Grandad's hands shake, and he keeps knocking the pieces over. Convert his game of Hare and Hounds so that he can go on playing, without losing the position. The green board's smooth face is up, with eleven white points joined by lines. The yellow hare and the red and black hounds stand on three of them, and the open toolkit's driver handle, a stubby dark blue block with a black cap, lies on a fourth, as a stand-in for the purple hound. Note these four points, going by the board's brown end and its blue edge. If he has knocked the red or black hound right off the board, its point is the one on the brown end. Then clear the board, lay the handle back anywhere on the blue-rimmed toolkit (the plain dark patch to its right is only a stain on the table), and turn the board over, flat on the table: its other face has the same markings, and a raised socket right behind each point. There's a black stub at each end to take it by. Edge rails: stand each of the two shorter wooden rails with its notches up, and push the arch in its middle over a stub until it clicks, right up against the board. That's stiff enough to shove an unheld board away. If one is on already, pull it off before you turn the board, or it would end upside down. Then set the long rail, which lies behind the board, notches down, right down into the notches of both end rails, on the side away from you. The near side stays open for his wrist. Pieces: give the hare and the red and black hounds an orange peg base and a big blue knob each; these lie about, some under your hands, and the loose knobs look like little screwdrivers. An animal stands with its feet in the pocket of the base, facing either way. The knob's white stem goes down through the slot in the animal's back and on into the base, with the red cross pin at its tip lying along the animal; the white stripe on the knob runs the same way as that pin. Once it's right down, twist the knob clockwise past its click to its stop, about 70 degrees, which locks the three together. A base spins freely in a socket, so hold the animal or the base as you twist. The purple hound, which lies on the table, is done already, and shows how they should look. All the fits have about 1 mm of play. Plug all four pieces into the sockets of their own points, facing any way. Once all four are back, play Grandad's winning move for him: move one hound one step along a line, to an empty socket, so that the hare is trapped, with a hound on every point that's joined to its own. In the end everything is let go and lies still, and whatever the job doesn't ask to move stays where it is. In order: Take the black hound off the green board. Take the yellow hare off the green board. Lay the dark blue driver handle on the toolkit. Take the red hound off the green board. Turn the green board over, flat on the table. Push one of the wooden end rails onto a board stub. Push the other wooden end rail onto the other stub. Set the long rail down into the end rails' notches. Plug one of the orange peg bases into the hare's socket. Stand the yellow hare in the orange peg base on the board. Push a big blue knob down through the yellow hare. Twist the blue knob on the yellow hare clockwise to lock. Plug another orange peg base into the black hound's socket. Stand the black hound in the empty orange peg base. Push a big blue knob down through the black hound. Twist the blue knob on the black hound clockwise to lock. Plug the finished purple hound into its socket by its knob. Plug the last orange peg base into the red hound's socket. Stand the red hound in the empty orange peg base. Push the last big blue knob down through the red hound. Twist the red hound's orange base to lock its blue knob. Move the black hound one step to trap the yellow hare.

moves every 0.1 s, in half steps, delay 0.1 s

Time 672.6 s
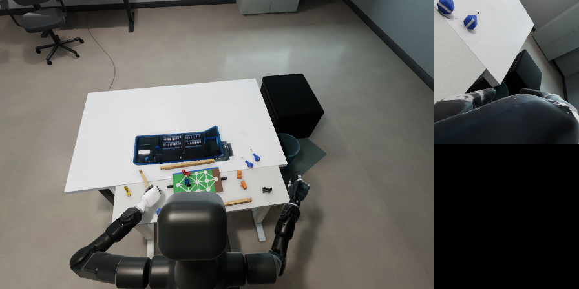C555 R607776389483537591554426540028e569786286 L415794377470558576592496540047e370762284

L581490512499518492500
L558490509500512494500
L557490511500512496500
L567492511498514496500
L581492514498516494500e520500554
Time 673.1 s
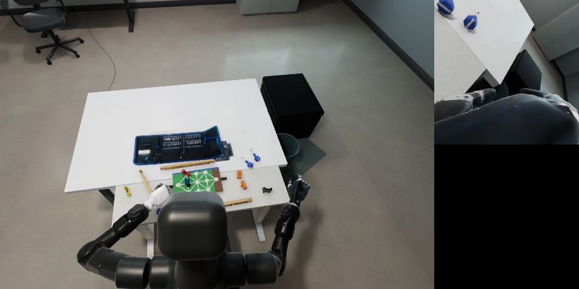C555 R607776389483537591554426540028e569786286 L429793379480560578595493530047e374765291

L557490511500512494500e511492543
L554488515501512497500
L565490517499514498500
L580492517497516499500
L557492513499512498500e518490549
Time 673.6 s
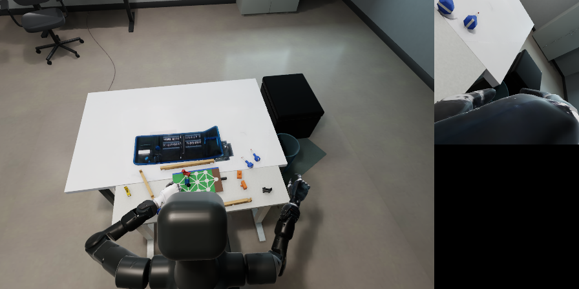C555 R607776389483537591554426540028e569786286 L445792381491562578598490518047e378765300

L552494516498510505500e516478556
L546500518496510512500
L551494520498512512500
L547494515497512510500
L538498513497508508500e515468552
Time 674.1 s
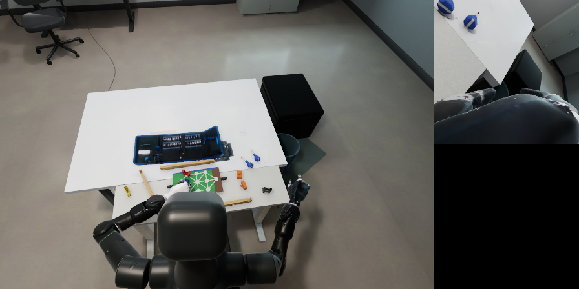C555 R607776389483537591554426540028e569786286 L457792383495564577600497509047e384762312

L526496511500504504500e507464545
L514498514
L504504516
L503510514
L506512510499502503500e507488517
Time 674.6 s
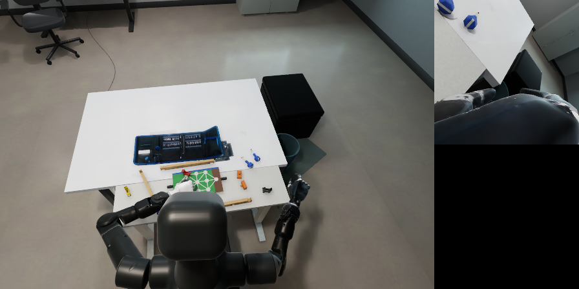C555 R607776389483537591554426540028e569786286 L461793386495565576600500507047e386758319

L508510510e506486519
L508508510
L506504508
L505502502
L504498500
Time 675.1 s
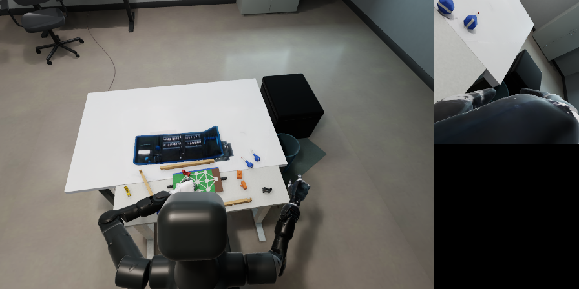C555 R607776389483537591554426540028e569786286 L462796388494565575600502507047e388757321

L504498500
hold
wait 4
L499512509
L499526518500496500500
L498534520
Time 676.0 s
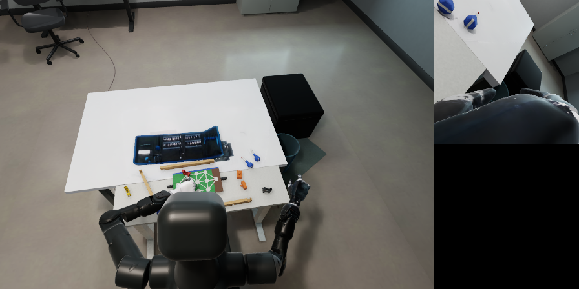C555 R607776389483537591554426540028e569786286 L462797389495565576600501507047e388758322

L501534517
L500528511500498500500
L499520507
L501512502
L498508501
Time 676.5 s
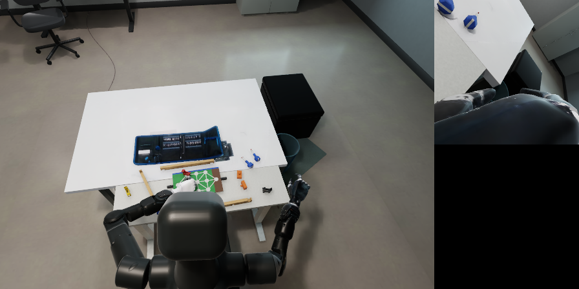C555 R607776389483537591554426540028e569786286 L462802393493565576600501509047e392760322

hold
hold
L499502498501500502468
L499502498501500502468
L497502499498498501485
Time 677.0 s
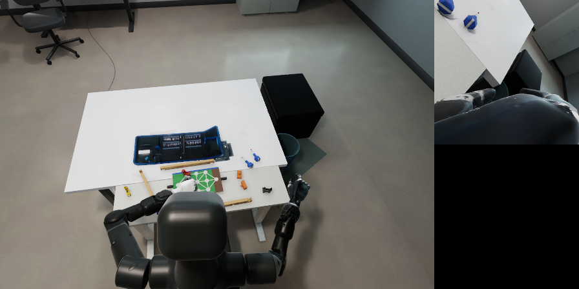C555 R607776389483537591554426540028e569786286 L462803393493565576600501508030e392761322

hold
hold
hold
L498502501500500500506
hold
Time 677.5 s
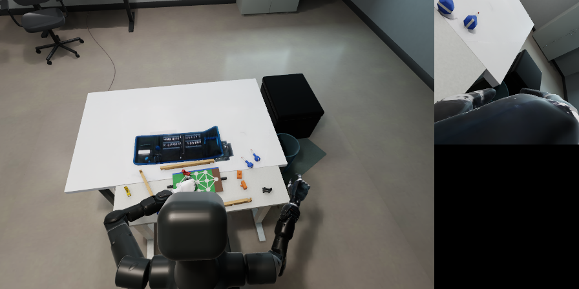C555 R607776389483537591554426540029e569786286 L462803393493565576600501509025e392760322

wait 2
L496474502
L491450504
L449448528516490502500
L408450555531478502500
L382476559526470506500
L379496554516470508500
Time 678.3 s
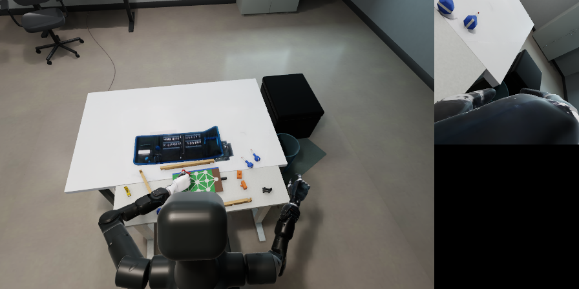C555 R607776389483537591554426540029e569786286 L452794398486556582599500517025e387758321

L380496556512468508500
L383494557512468508500
L384494559509466507500
L384496559507464506500
L386496560506462504500
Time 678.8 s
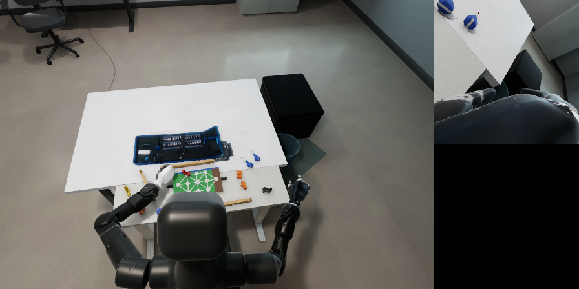C555 R607776389483537591554426540029e569786286 L424794412461547579590503543025e385757319

L389496561503460501500
L399498559498458494500
L401498560494454490500e544502538
L420500552486452477500e552496548
L438506545480452467500
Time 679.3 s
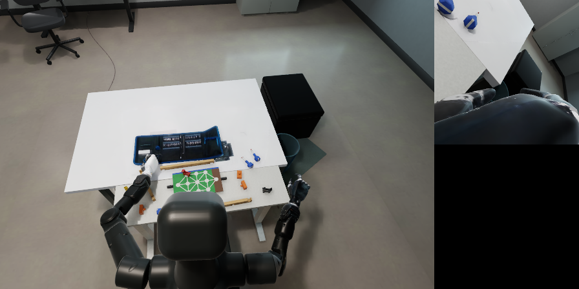C555 R607776389483537591554426540029e569786286 L396797424437552557568503573025e391757324

L468516533488472477500
L491524525497488488500
L505520511500498494500
L506508504
L504496505
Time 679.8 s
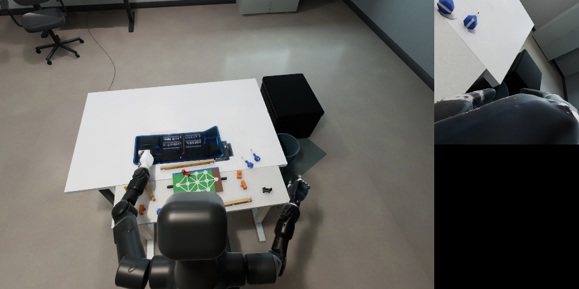C555 R607776389483537591554426540029e569786286 L389803429435565540554503584025e400756332

L502494506
L502492506
L502492506
L502494504
L502496504
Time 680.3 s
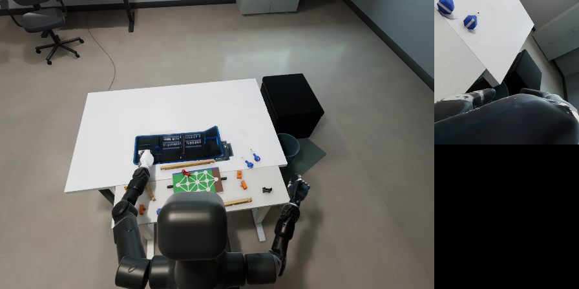C555 R607776389483537591554426540029e569786286 L390803429436565540555502584025e401756332

hold
hold
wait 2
L502506499
L499512498500498500500
L499518498
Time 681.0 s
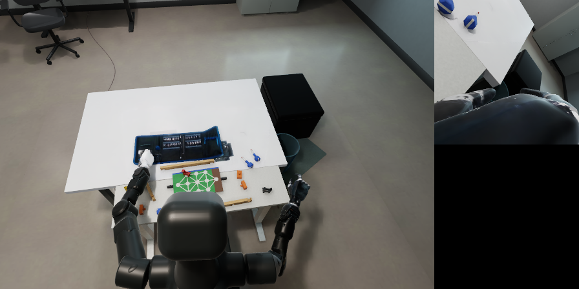C555 R607776389483537591554426540029e569786286 L390803429436565541554501584025e401756332

L500520500500496500500
L500512500
L502504499
L501502497
hold
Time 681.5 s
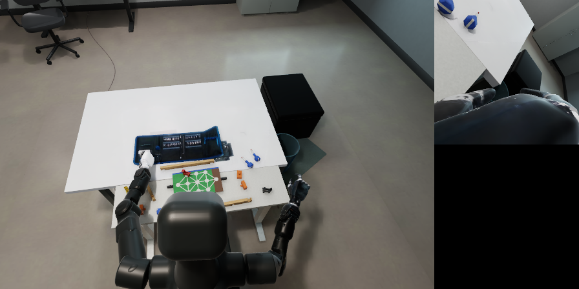C555 R607776389483537591554426540029e569786286 L390805430436565540553500585025e404757333

L497502499
L497502499
hold
L499502498498500501521
L499502498498500501521
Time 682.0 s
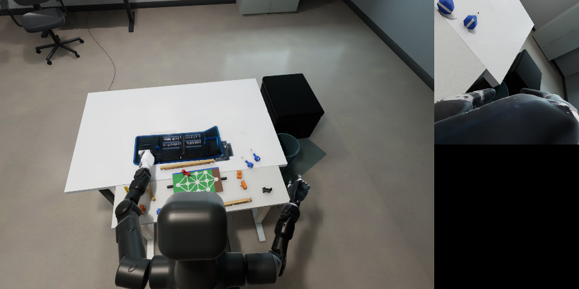C555 R607776389483537591554426540029e569786286 L390805430436565540553500585027e404757333

L497500499498500501512
L497500499500500500505
hold
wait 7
L511476495
L521450489500502500500
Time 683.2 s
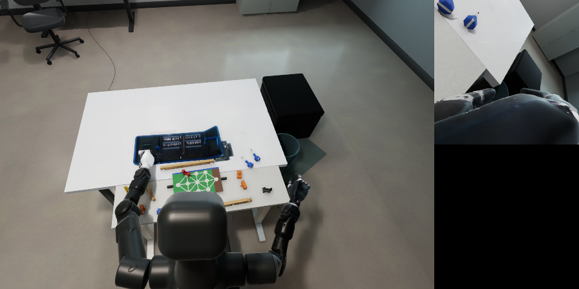C555 R607776389483537591554426540029e569786286 L390804429435565539553501585037e402757332

L559442476512510482500
L587446464522514463500
L605470450511508454500
L611486448497500456500
L622486454490500459500
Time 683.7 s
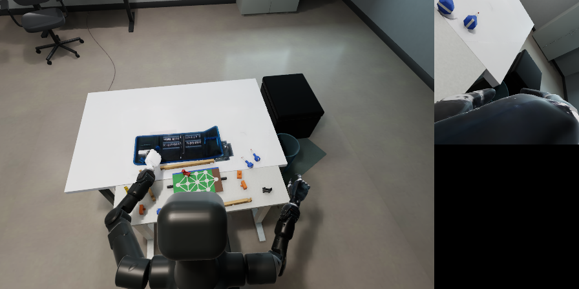C555 R607776389483537591554426540029e569786286 L408792423453574548555481581037e394760324

L632484459488502460500
L635484460483502459500
L635486460480502461500
L636486462473500461500
L636486463466498460500
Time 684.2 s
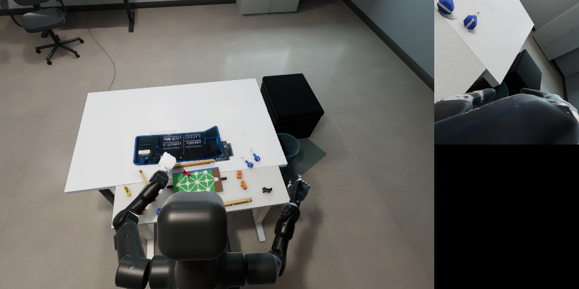C555 R607776389483537591554426540029e569786286 L437789412480592535546478586037e402765325

L619488473456492466500
L599494479446488473500e592476555
L568508492463492483500e573486535
L549522499483496490500
L524526496492500497500
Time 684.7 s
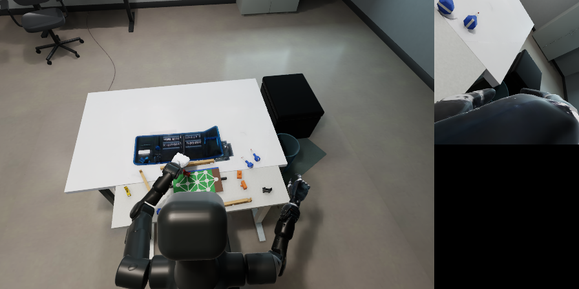C555 R607776389483537591554426540029e569786286 L458789407499600501535499594037e418763334

L511516495
L507504497
L507502497
L507502497
L506502498
hold
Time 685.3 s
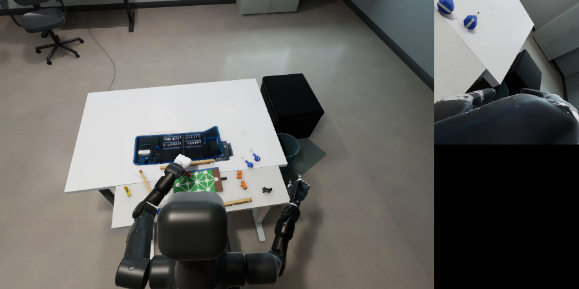C555 R607776389483537591554426540029e569786286 L459791406500600498535502594037e420764334

hold
hold
L500516500
L499534498
L498544494498502501500
L495546493
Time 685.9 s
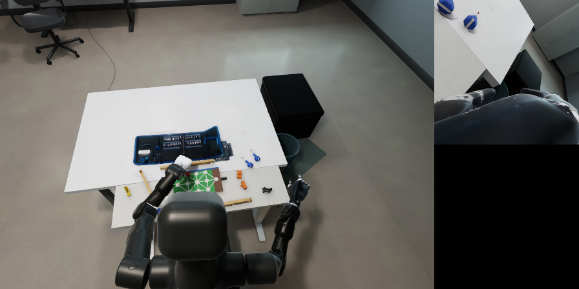C555 R607776389483537591554426540029e569786286 L460795406501600499536501593037e421765333

L497534497498502501500
L497524497
L499510498
hold
hold
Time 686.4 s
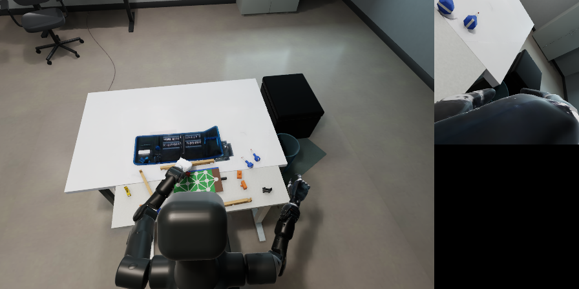C555 R607776389483537591554426540029e569786286 L460801405501600498537502593037e421768331

hold
L498500501500502500468
L498500501500502500468
L498500501500500500487
hold
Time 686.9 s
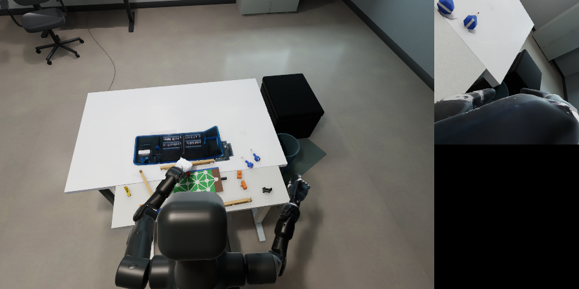C555 R607776389483537591554426540029e569786286 L460801405501600498538502593014e421768331

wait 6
L494476500
L487452501503500501500
L443450498516494498500
L403458496530488494500
L370490489521480498500
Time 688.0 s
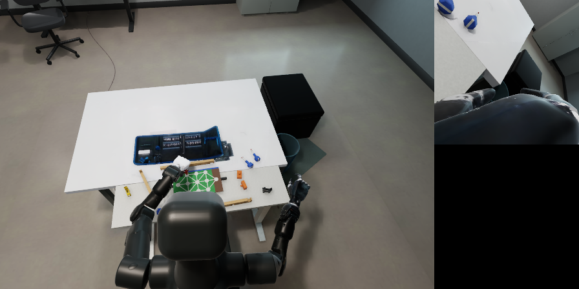C555 R607776389483537591554426540029e569786286 L455793405502600506537494593014e416767330

L359510482510476503500
L367506486506474504500
L370502489504474505500
L370504489502474506500e459506463
L371502490500474506500e465504467
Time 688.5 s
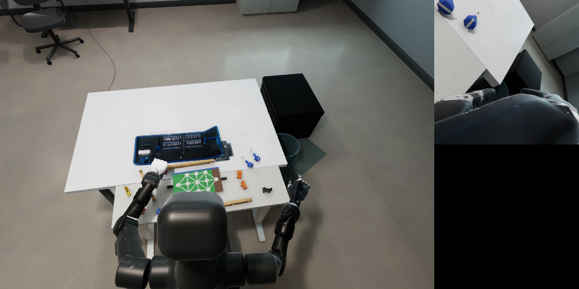C555 R607776389483537591554426540029e569786286 L424793403499599514518487597014e400770319

L374508487497472503500
L374510487497470503500
L370508489496468502500
L373510490494466500500
L377514490485460491500
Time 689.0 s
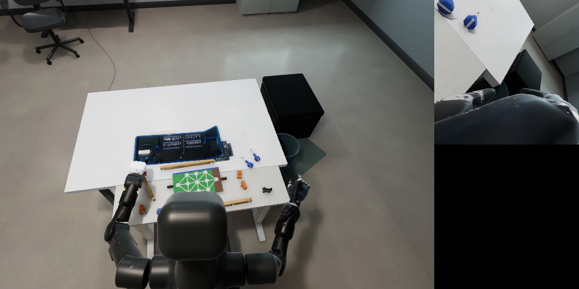C555 R607776389483537591554426540029e569786286 L395795401494599511494489599014e392769314

L387520492479452481500e501474530
L428526499485468485500e514488529
L472532505494488492500
L504526505
L504512500
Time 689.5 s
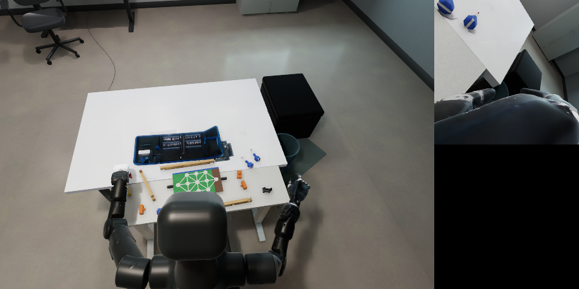C555 R607776389483537591554426540029e569786286 L375802399502600499469502595014e391766317

L503500503
L503500503
hold
hold
hold
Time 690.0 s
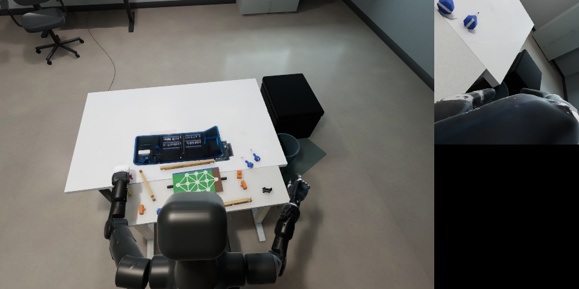C555 R607776389483537591554426540029e569786286 L376803399502600498469503595014e392766317

hold
L501506502
L501512502
L501516502
L501516502
L500510500
hold
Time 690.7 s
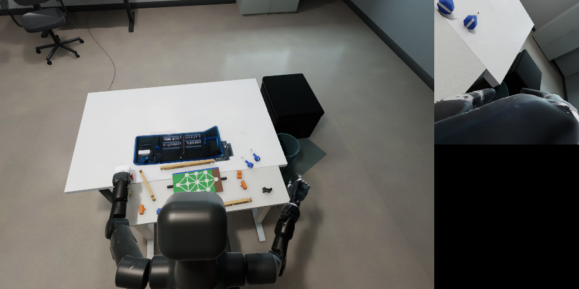C555 R607776389483537591554426540029e569786286 L376805400503600499470502595014e393767317

Le509508501
Le509508501
L502504499
hold
L499500498501500502523
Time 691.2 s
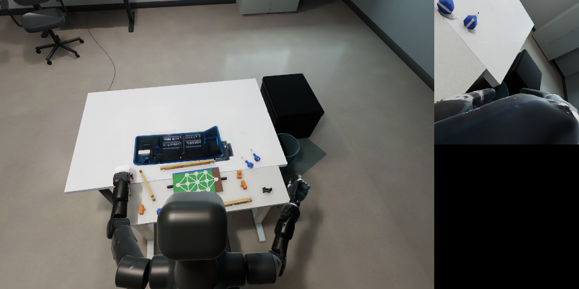C555 R607776389483537591554426540029e569786286 L376805400502600499470501595014e394767317

L499500498501500502523
L499502498498500501514
L498500501500500500505
hold
hold
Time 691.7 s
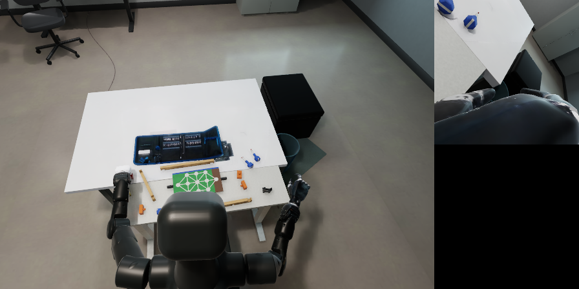C555 R607776389483537591554426540029e569786286 L376806400502600499470502595028e394767317

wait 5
R474506504493492499508 L502474499
R447512507488486496508 L502450499
R408518514476474495505 L529438508520514507500
R386524517467464492500 L555438512537528511500
R373522517468462491500 L585464506537536506500
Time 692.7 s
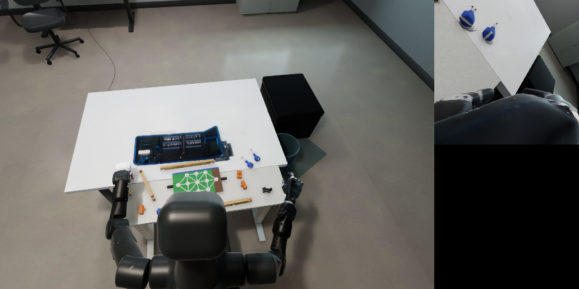C555 R594779391472548583547431555033e568786287 L380795402499600508476492597028e393768316

R379516517475468493500e485502526 L600486500530538499500
R375516521476470495500e470504538 L612492504522534491500
R365516525476468499500 L615488507519530488500
R362514526476468499500 L619488512515530485500
R370514525477470496500 L622488513515528485500
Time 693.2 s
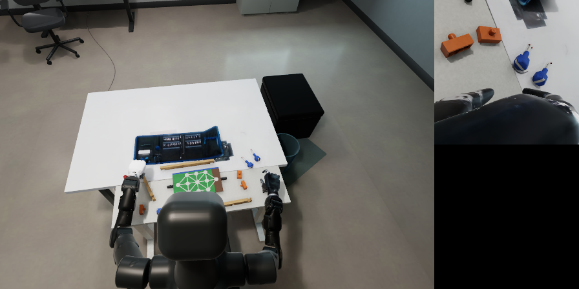C555 R564786395455568558524447581033e565786293 L404789404507595530503470595028e397775309

R368514526474470494500e450492568 L620488513513526484500
R368516526471470492500e441488576 L625486514511526480500
R366514527466468490500 L623484514511524478500
R370514525461468484500 L623482516511524478500
R390512526456472473500 L625482516510524477500
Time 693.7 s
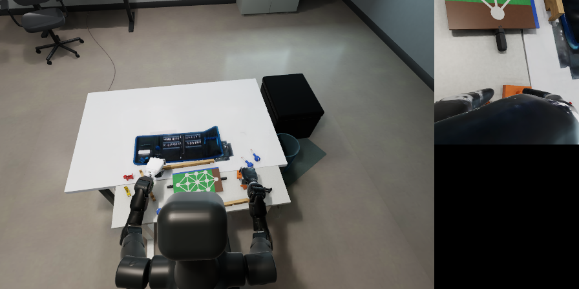C555 R534793398451584522498473596033e556783309 L432787407527589536517458589028e407779312

R405512526454476467500 L623482514508524473500
R431518522471486477500e443458573 L598484512504518479500
R451524518489494489500e451486529 L571486510501512487500
R473524502 L539488506501506493500
R488514496 L519492503
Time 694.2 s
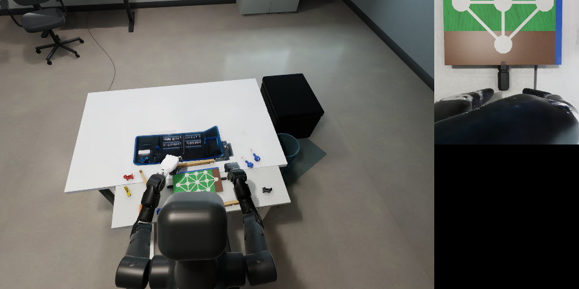C555 R517799402466594493483501599033e546773326 L454784410545582534523452585029e416780316

L504496500
hold
hold
hold
R498516501
R493530499
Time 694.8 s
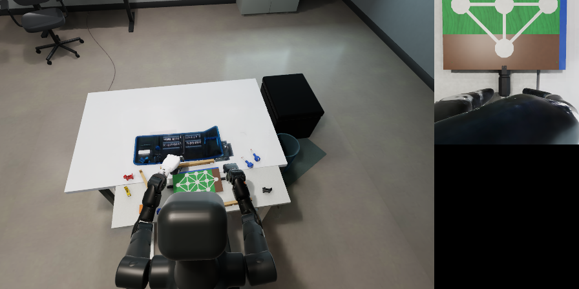C555 R516800402466594493483501598033e545774326 L455783410547582534523451584029e417780317

R491542495
R488544492
R491534493
R493524492
R496522491
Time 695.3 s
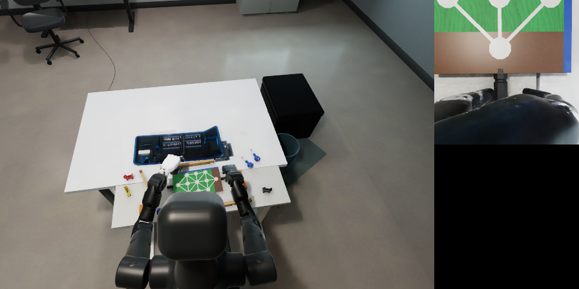C555 R515806403466594495483499599033e543775324 L455783410547581534523451584029e417780317

R497522488
R499520487e490508491
R499520487
R499520487
R500516489
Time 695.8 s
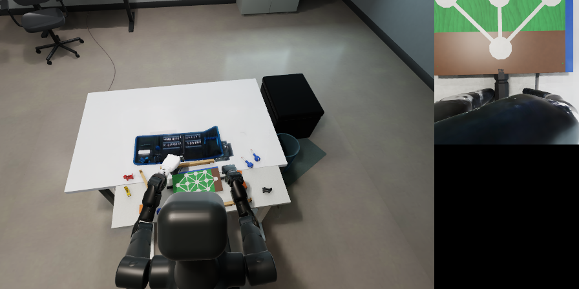C555 R515807403466594495483499599033e542776324 L455783410547581534523451584029e417780317

R500504496
R500504496
R500504496
R500504496
R500504496
R500504496
R500504496
R500504496
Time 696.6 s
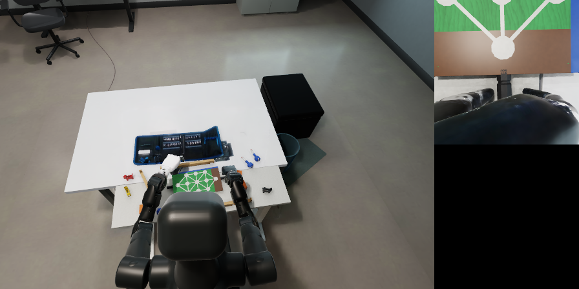C555 R515808403466594494483500599033e542776324 L455783410547581534523451584029e417780317

R500504496
R500504496
R499504498
R501502497
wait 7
R499504498500500500471
R499504498500500500471
R501500502502500499488
R502498504
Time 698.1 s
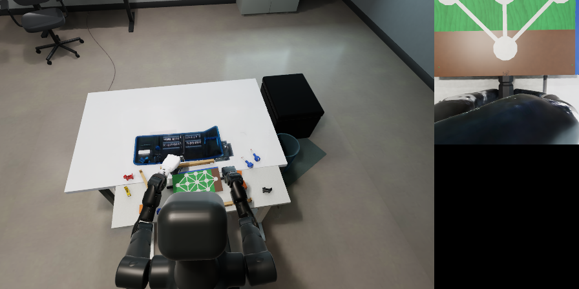C555 R515809402466594493483501598015e542777323 L455783410547581534523451584029e417780316

R502498504
R500498504
R502498504
R500498504
R502498504
hold
R502498504
R501498502
R502498504
R502498504
R502498504
R502498504
R502498504
R502498504
R502498504
R501492502510500503490 L492478490502496495509
R500488500519500503490 L483454481503494492509
R502480499533500506490 L462434455504488483506
R500472500542500507490 L442426437506484478500
R501468497544500508490 L424448419500480478500
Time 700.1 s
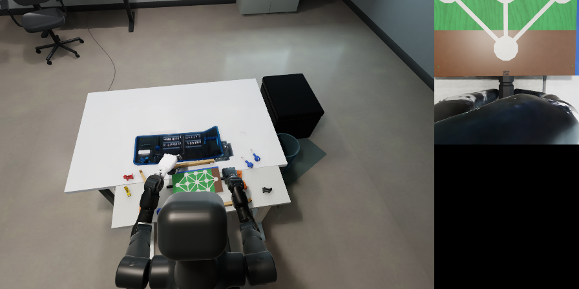C555 R515807401464593506483487598015e543780317 L452772405552576540514447583034e416781313

R502468495544500508490 L417474409492480480500
R501468493544500508490e496530432 L418516406478480477500
R503470490542500509490e495528435 L419548408469480476500
R503472486543502510490 L440568427454486473500e504522451
R503472486543500510490 L459574448444490469500e509510481
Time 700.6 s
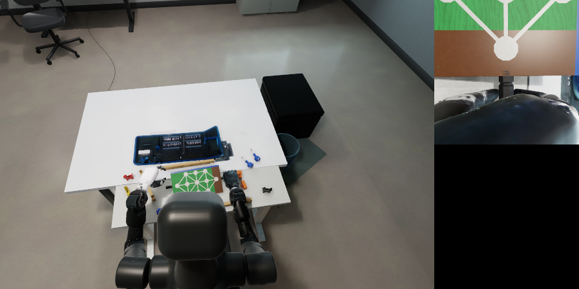C555 R515802399458582538484452586015e543788301 L434770384561570537491460591034e411787299

R504474483542500509490 L486568471446494464500
R505476485542500509490 L498572479447498466500
R505480487533502508490 L511566491467500479500
R504484490522502506490 L522554502488500492500
R503488497512500502490 L520530502
